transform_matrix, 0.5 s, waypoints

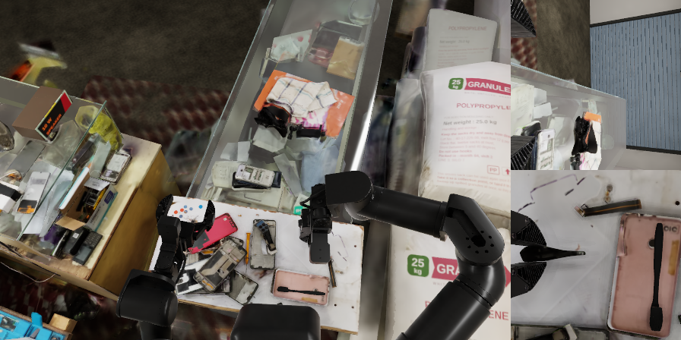R 378 -128 48, 0 0 -100, 6 100 0, 18. L 478 219 139, 96 -16 -25, -17 -98 -2, 105. Camera 11 25 1134, 48 1 -87, -1 -100 -2
right matrix: -0.998 0.057 -0.001 0.378 0.057 0.998 -0.004 -0.128 0.001 -0.004 -1.000 0.048; gripper: 0.018
left matrix: 0.241 -0.173 0.955 0.478 -0.065 -0.985 -0.162 0.219 0.968 -0.023 -0.249 0.139; gripper: 0.105

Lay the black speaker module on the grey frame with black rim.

right matrix: -0.995 0.100 0.000 0.360 0.100 0.995 0.000 -0.022 0.000 0.000 -1.000 0.047; gripper: 0.000
